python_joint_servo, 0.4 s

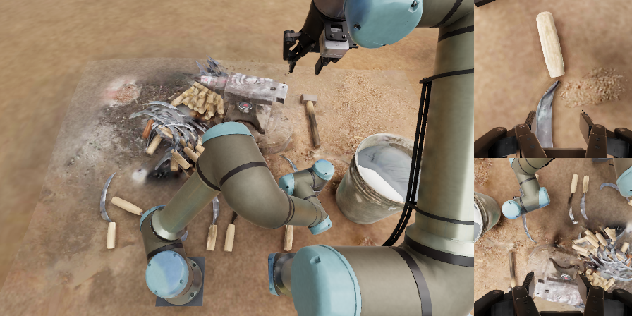R joints 89 -99 59 -64 -87 0, 399 -114 805, 23 5 -97, 0 100 5, 58. L joints 20 -52 106 -137 -94 -44, 303 -231 115, -10 10 -99, 42 91 5, 58. Camera -87 48 1197, 52 0 -86, -1 -100 0
right.servo_j([1.547, -1.725, 1.030, -1.115, -1.526, 0.008])
right.gripper.move(0.058)
left.servo_j([0.354, -0.912, 1.847, -2.386, -1.639, -0.771])
left.gripper.move(0.058)

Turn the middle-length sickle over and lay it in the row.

left.servo_j([0.414, -1.153, 2.041, -2.336, -1.631, -0.719])
